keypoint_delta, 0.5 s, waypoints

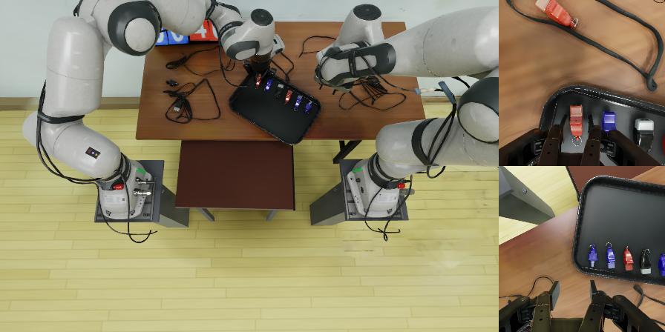R 304 899 589, -1 100 1, -91 -1 42, 49. L 55 1025 718, 3 100 7, 94 0 -34, 32. Camera 1048, 1 95 30, 100 -1 0

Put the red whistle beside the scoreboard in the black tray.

R500500500496500502504500498 L501472501495501503504500499
